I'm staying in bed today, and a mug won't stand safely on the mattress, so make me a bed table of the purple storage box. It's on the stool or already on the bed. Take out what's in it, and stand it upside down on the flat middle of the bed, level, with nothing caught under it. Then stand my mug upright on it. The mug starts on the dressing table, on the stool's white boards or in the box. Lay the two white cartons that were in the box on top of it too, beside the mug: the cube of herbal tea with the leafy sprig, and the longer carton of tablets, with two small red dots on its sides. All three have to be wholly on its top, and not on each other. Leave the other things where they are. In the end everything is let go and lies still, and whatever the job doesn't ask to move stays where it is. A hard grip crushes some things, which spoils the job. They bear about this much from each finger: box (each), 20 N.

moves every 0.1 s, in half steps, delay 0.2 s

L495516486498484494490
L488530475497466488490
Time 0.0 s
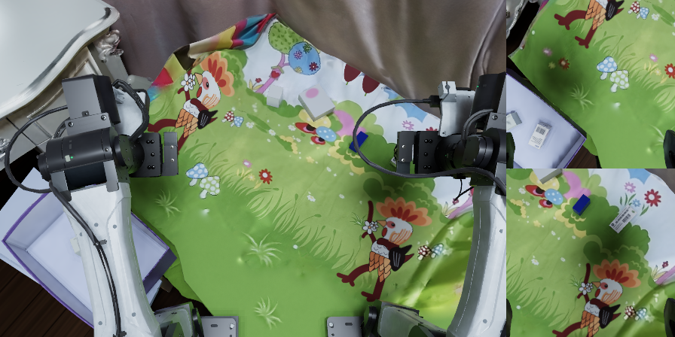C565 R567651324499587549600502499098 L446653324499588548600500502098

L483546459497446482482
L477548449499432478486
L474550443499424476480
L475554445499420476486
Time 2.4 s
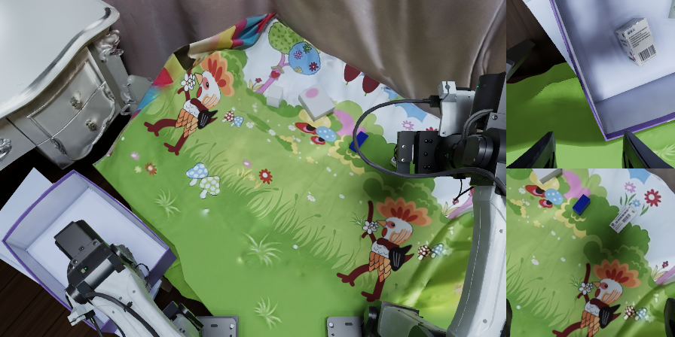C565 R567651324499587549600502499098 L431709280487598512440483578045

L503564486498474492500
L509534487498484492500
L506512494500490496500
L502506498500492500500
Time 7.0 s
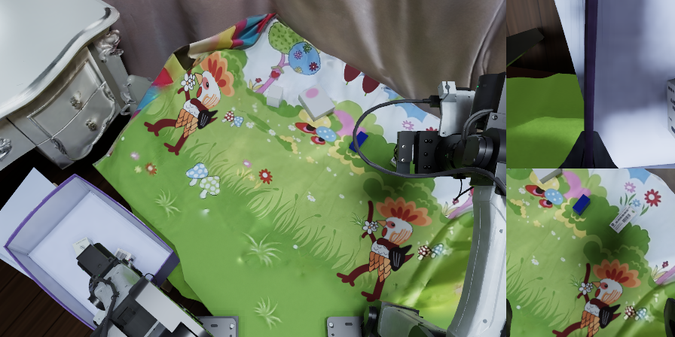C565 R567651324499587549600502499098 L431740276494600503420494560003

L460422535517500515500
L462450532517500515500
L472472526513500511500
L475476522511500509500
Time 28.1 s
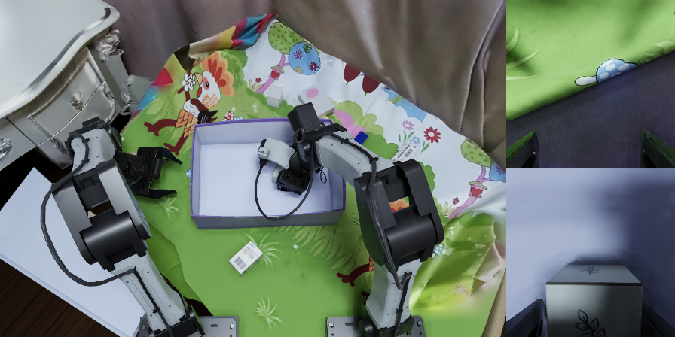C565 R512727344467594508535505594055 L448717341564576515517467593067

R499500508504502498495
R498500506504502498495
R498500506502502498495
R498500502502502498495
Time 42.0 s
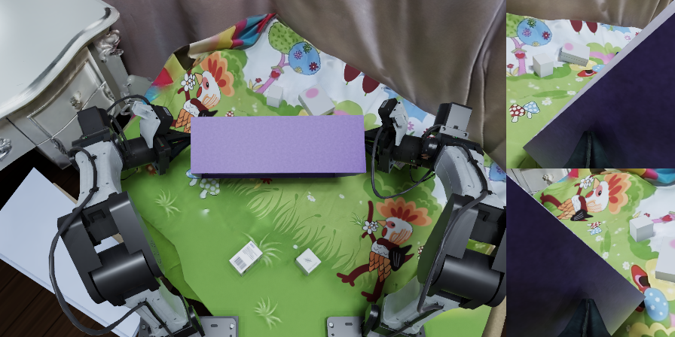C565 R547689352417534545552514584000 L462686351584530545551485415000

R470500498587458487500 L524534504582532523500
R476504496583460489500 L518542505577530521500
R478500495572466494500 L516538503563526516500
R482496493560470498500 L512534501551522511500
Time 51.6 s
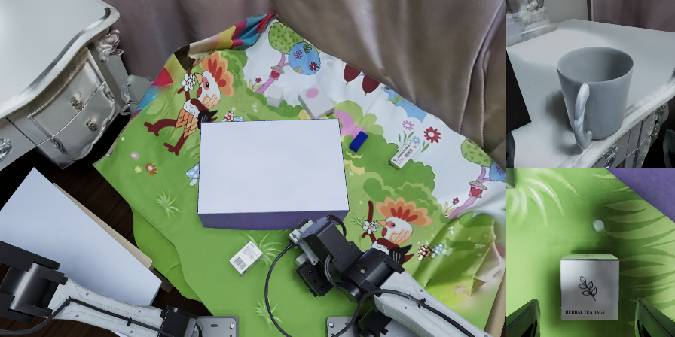C565 R524720291476594526576501566062 L331665336496517599600503503098

R498526506498502498495 L511506541498494494500
R502512502500500498495 L508510536498494494500
R502500504502500500495 L506514532498496494500
R502498504502500500495 L504516532498498494500
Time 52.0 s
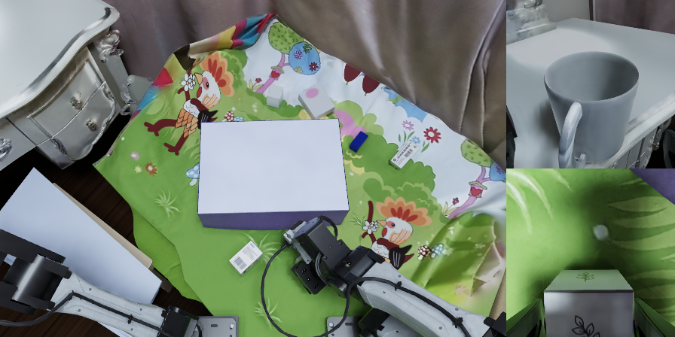C565 R523728292478595524576501565056 L332666344495517598600501505098

R502498502500500500495 L502518534
R502498502500500500495 L500518536
R500498504502500500495 L500512536
R500500502500500500495 L500506536
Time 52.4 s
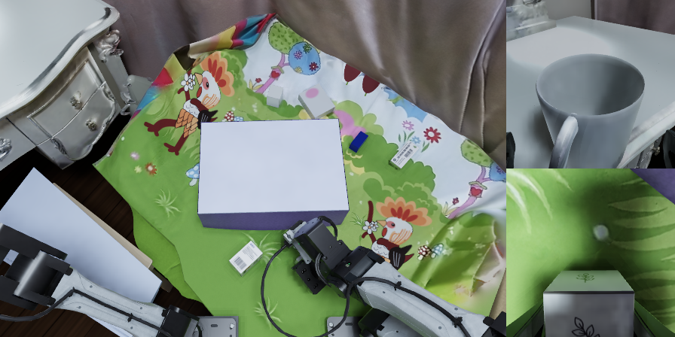C565 R523728292478595524576501565049 L333667348494518598600499506098

R500500502500500500495 L498504536
R500500502500500500495 L498506538
R500500502500500500495 L500508538500500500495
R500500502500500500495 L500510536500500498495
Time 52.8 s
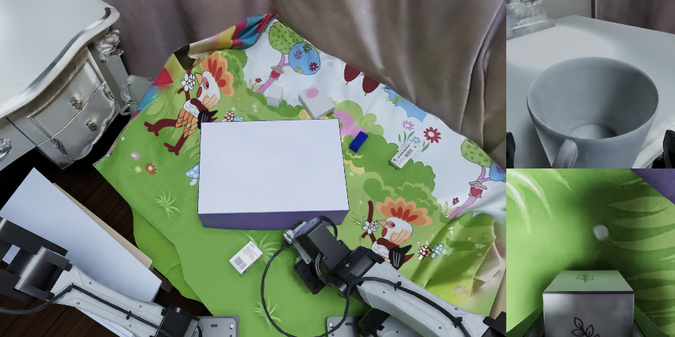C565 R523728292478595524576501565042 L332668352494518598600499506098

R500496502500500500495 L502508528500500498495
R500492500500500500495 L501504518500498498495
R500468500500500500495 L503504512500498498495
R498446500502500500495 L503502510500500500495
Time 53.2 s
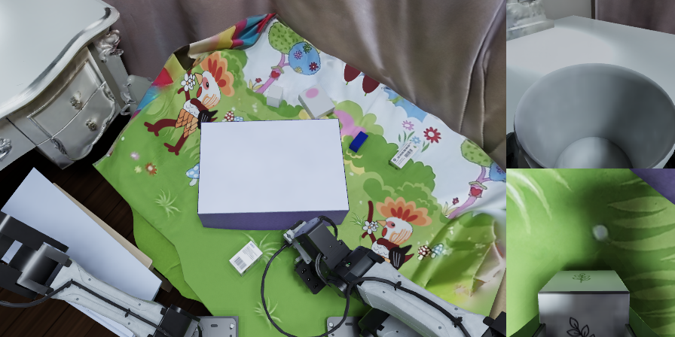C565 R523728292478595524576501565035 L331669356494518598600499506091

R493418508504500504495 L505502510500500500495
R485400519508500505495 L503502510500500502495
R487426517508500505495 L502502508500500502495
R487456515506500506508 L500502506500500500495
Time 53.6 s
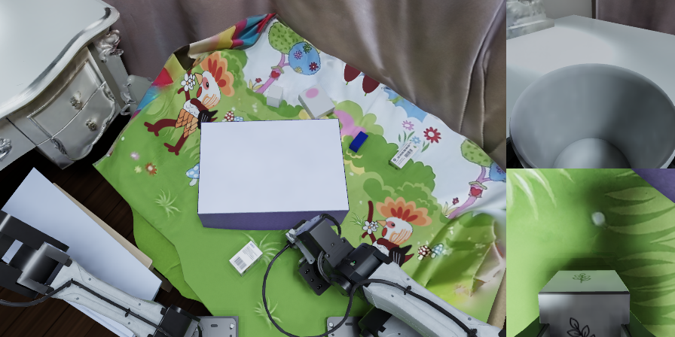C565 R525721290480596521576501565032 L332669357494518598600498506084

R494480506 L500504504498500500495
R496484504 L498504502498500500495
R496484504 L498504500500500500495
R494484504 L498504500500500500495
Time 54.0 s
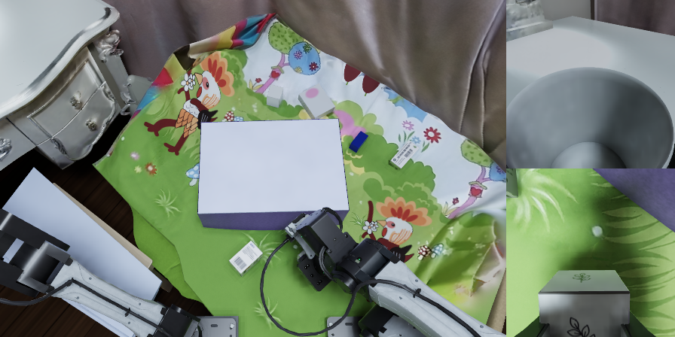C565 R523716292479595523576501565032 L332669358494518598600498506078

R494486506 L500502498500500500495
R496490504 L500498496500500500508
R500496502 L511478487
L525458476
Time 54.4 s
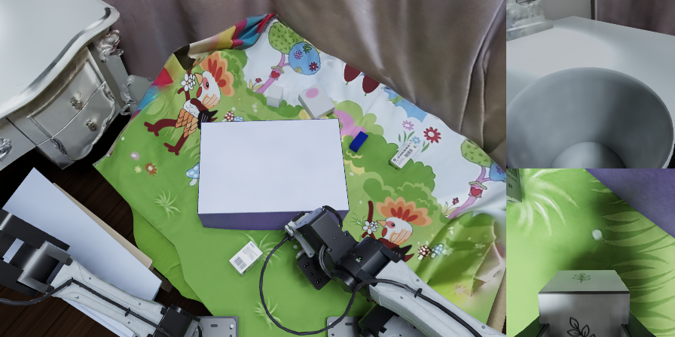C565 R523714292478595524576501565032 L332669358494518598600498506078

L546442459
L567426442
L557426452
L538428468504502508500
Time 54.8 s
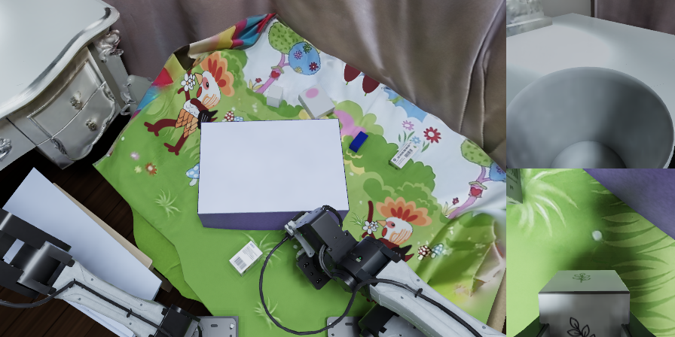C565 R523714292478595524576501565033 L335669356494520598600496507078

L522432475507502510500
L521434477507502510500
L521428477507504512500
L519428477507504512500
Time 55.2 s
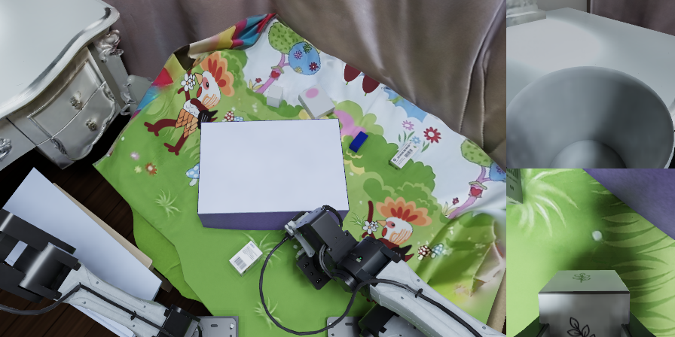C565 R523714292478594524576501565033 L339669354494522597600493507078

L519430481507504512500
L519438487507504512500
L518456495504504508500
L510482499502504504500
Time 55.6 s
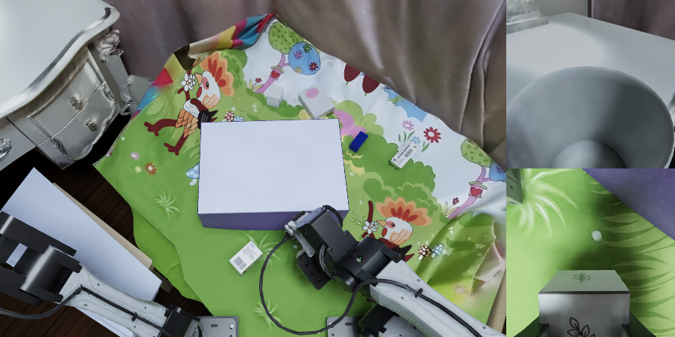C565 R523714293478594524576501565033 L339664352493520598600495508078

L502504502
L496512504
L496512502
L496512502
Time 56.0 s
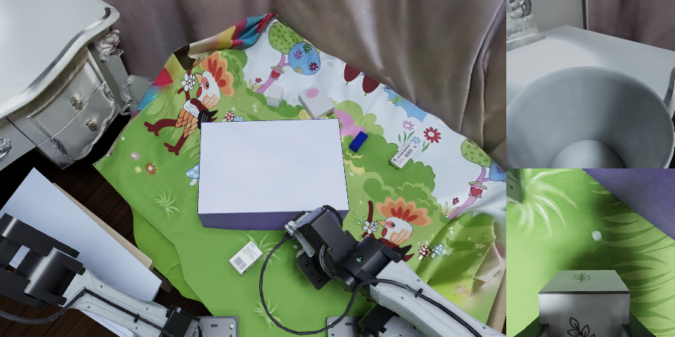C565 R523714293478594524576501565033 L341658351495518598600499506078

L496512502
L496512502
L496512502
L496512502
L496510502
L496510502
R503464516500508500500 L534512506500504498500
R508430532500516500500 L573516511500510498500
R506402562504524502500 L615512507500512498500
R509398578502528502500 L649474513504518508500
R514422601500530500500 L667450512507520512500
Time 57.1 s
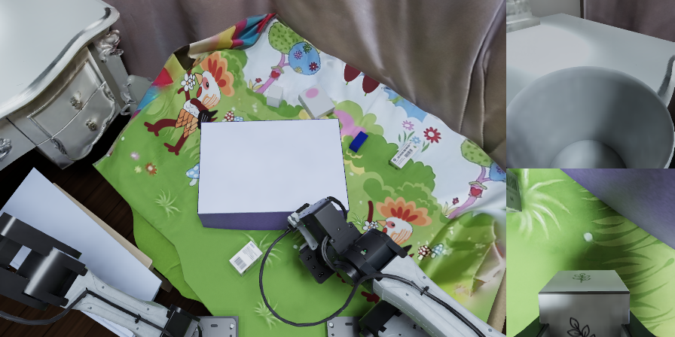C565 R524706296479595525580501561033 L345667350496521598600494505078

R515448619500530500500 L667458510507520510500
R516480627498526498500 L660476502504516506500
R514496631498524500500 L654488500504514504500
R507524608500516500500 L650492501504512504500
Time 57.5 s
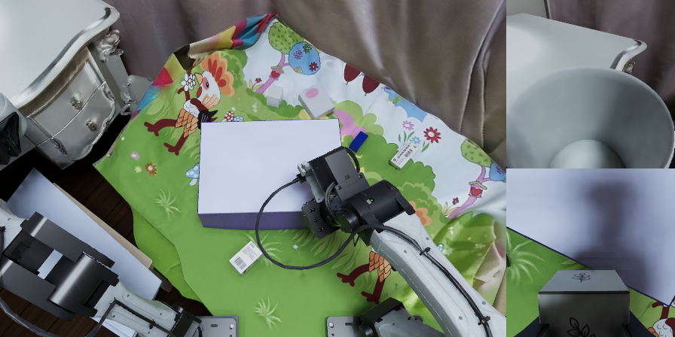C565 R527693314485594529590501544033 L370666352506520598600496495078

R503546580500512500500 L648492501504510502500
R500554536 L646492501502508502500
R499550514 L642494503502506500500
R500540498 L640496503502504500500
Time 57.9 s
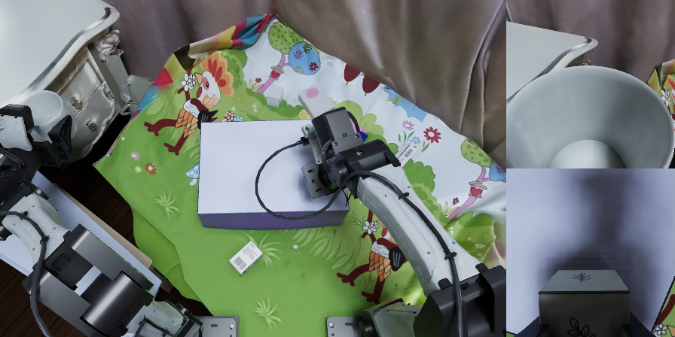C565 R528695332488594532594501535033 L396668353515519597599498486078

R503538490492500499500 L636498504502502500500
R503530492492500499534 L634502502502500500500
R501528492494500498534 L630504502502500498500
R501528492494500498517 L628508500502500498500
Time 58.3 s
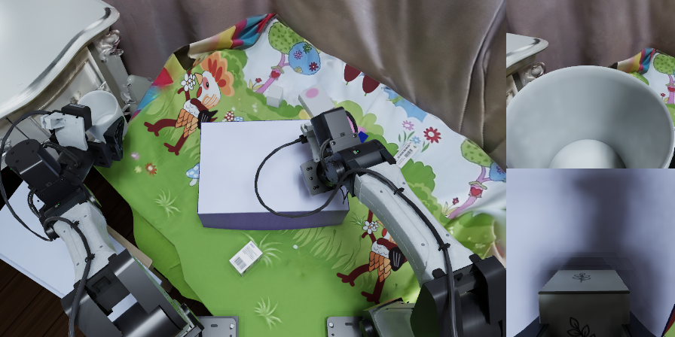C565 R528697333487594533594501534041 L422669354522519596597499478078

R501526492494500498500 L626510498502498498500
R501490486 L624510496502498498500
R503448486 L620510497502498498500
R513408483 L618508497502498498500
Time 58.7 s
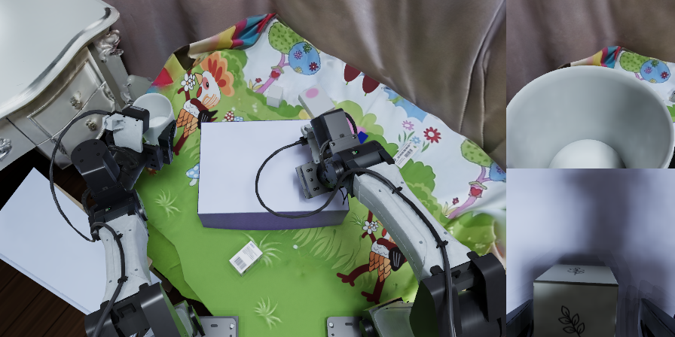C565 R528700333488594531594501534066 L447673354530520593595500470078

R519378491510500505500 L616510497502498498500
R551382477512500505500 L616508497504498496500
R576394463512498505500 L614508497504496496500
R583412457510496503500 L614510495502496496500
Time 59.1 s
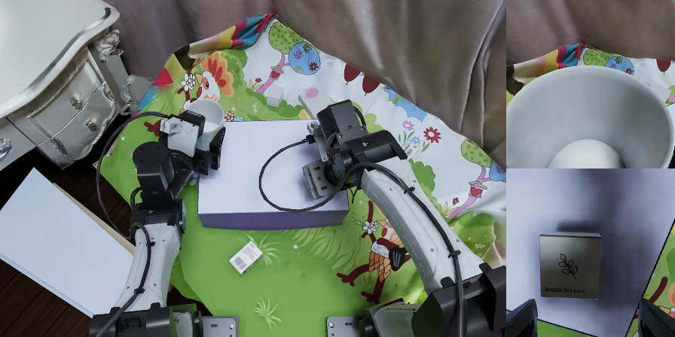C565 R532690328491596526594500533066 L472676353538521590592500461078

R576420459510492503500 L614520495498496496500
R541442477510490503500 L596532496498494496500
R511462491510488503500 L580536497498492496500
R494478498508490503500 L540546502498488496500
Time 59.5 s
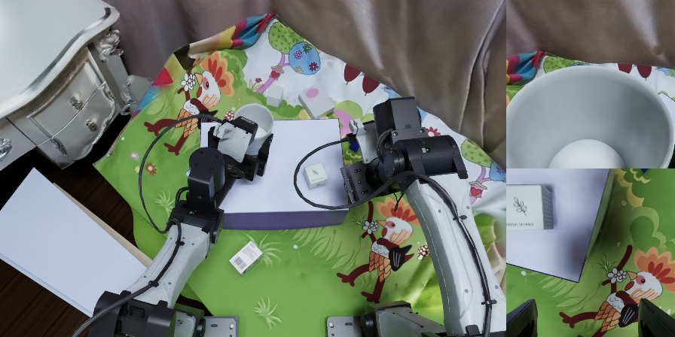C565 R548678321491596527596501529066 L497678350546519587588501453078

R492480497506492504500 L512556503498486498500
R494480496506496504500 L492554504498486498500
R494480496506496504500 L490546503498488498500
R496482498 L494532500498492496500
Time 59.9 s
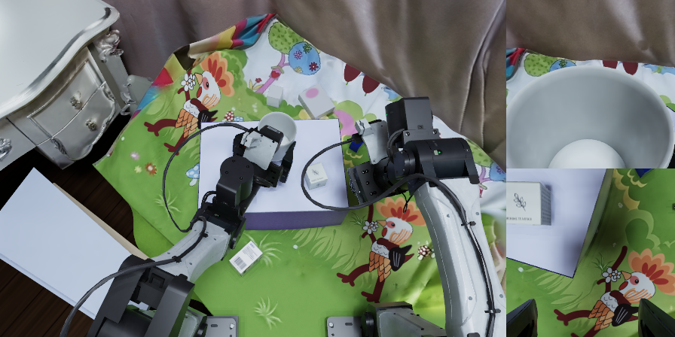C565 R548676321489595529594501533066 L506685350547519587588501452078

R498488500 L496526500498492496500
R500494500 L496518498500494496500
L496510498500494496500
L496508498498494498521
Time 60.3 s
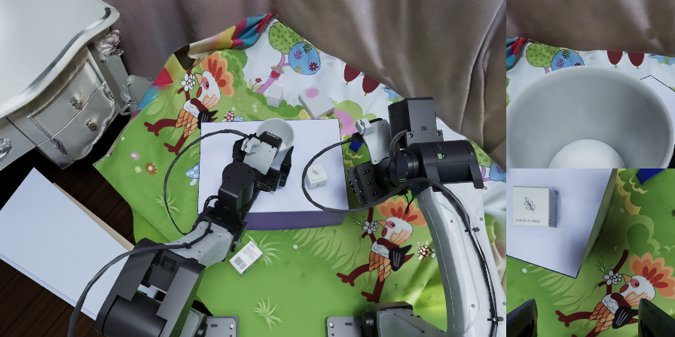C565 R548674320488594531594501535066 L505690350545519587589501454078

L496508498498494498521
L496508498498494498511
L496508498498494498500
L489482485496496498500
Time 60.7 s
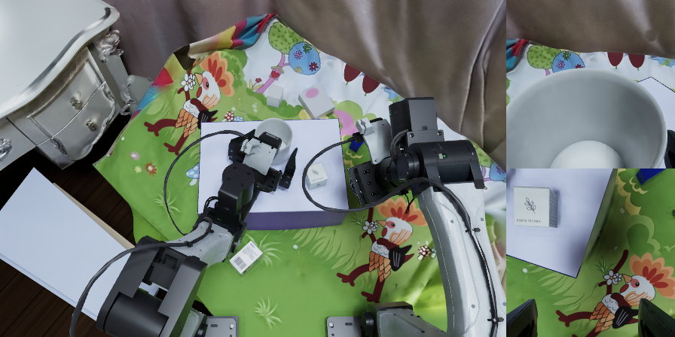C565 R548674320487594531594501534066 L505690350545518588589501454098

L482452469
L469428448494500502495
L458418436494504506495
L447460423483510517495
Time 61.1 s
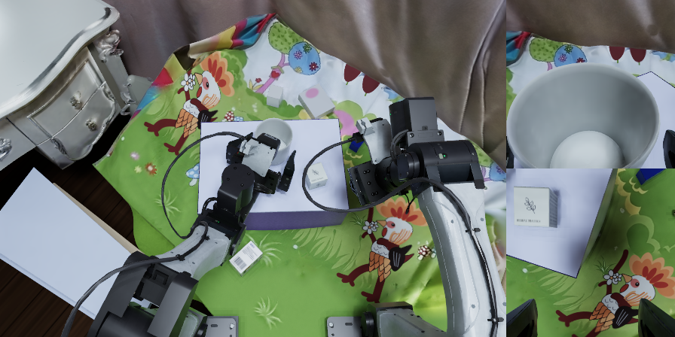C565 R548674320487594531594501534066 L503688347543523587590500456097

L441492416475518524495
L452510409472524530495
L468512404470530530495
L482514403470532532495
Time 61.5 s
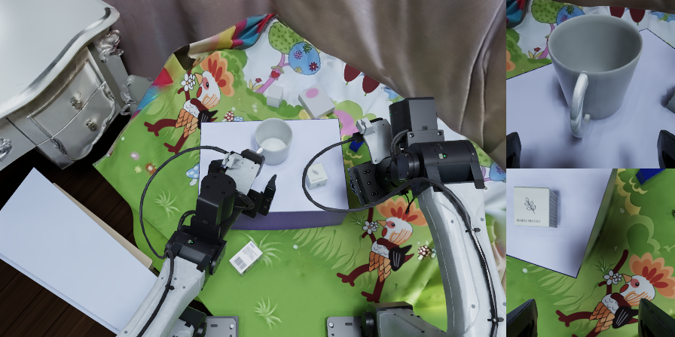C565 R548674320487594531594501534066 L493689331540546579589501454089

L486516405468530532495
L490520404468530534495
L490524402466528534495
L488530401464528532495
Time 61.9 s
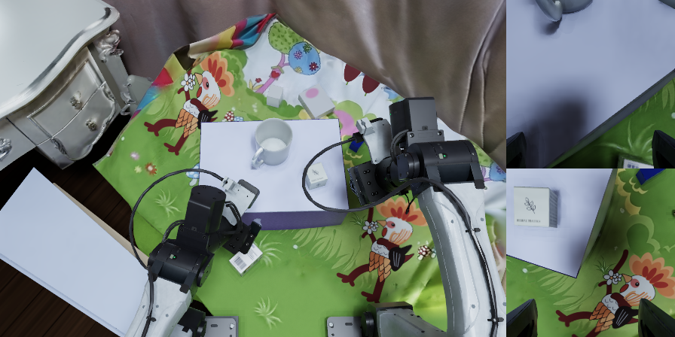C565 R548674320487594531594501534066 L487699311537574555582502442082

L482536401464526532495
L494546440475520524495
L506558476487514515495
L503550492493506508495
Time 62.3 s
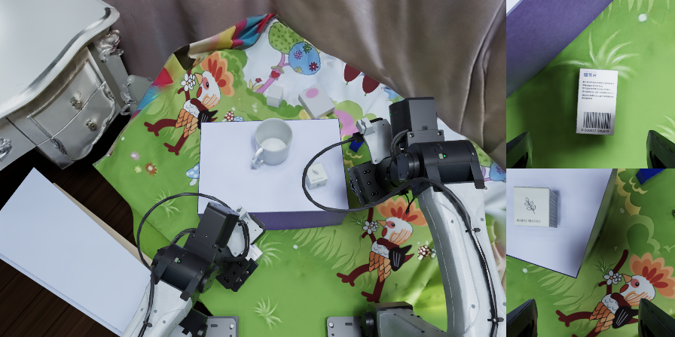C565 R548674320487594531594501534066 L485707292529592528572499430075

L493536486493502508495
L496512494496500504495
L498504498500500500495
L498504498
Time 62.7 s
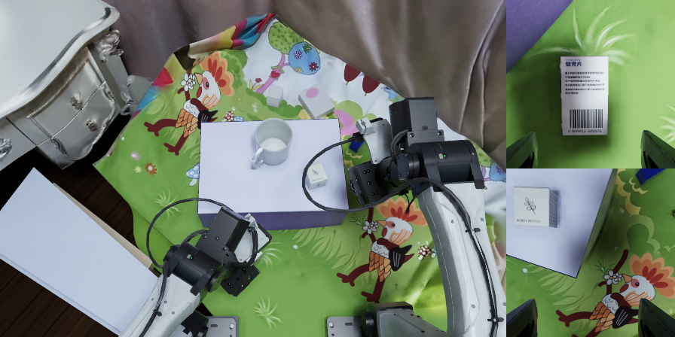C565 R548674320487594531594501534066 L485713290525594522568499427067

L498504496
L498504498
hold
hold
